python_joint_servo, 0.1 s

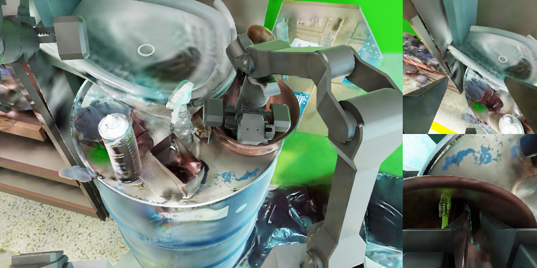R joints 15 109 69 -46 -5 -160, 334 -129 62, 4 10 -99, 9 99 10, 17. L joints 0 70 74 -43 -1 -1, 356 236 330, 77 2 -64, 3 -100 0, 86. Camera -119 10 717, 57 -6 -82, -8 -100 2
right.servo_j([0.254, 1.896, 1.201, -0.808, -0.085, -2.794])
right.gripper.move(0.017)
left.servo_j([0.004, 1.228, 1.285, -0.754, -0.014, -0.013])
left.gripper.move(0.086)

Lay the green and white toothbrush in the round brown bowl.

right.servo_j([0.257, 1.848, 1.259, -0.916, -0.084, -2.789])
right.gripper.move(0.024)
